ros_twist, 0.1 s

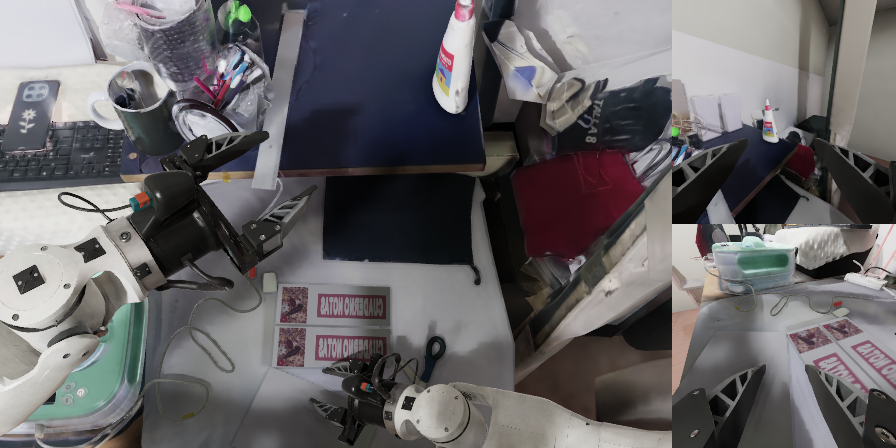R 312 19 39, 29 76 -58, 93 -36 0, 50. L 435 61 528, 63 -78 -6, -78 -63 0, 81. Camera 102 -8 1051, 46 1 -89, 3 -100 0

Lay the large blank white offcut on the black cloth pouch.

right_twist: {linear: {x: 0.013, y: 0.023, z: -0.027}, angular: {x: 0.00, y: 0.00, z: 0.00}}
right_gripper: {position: 0.030}
left_twist: {linear: {x: 0.000, y: 0.000, z: 0.000}, angular: {x: 0.00, y: 0.00, z: 0.00}}
left_gripper: {position: 0.082}
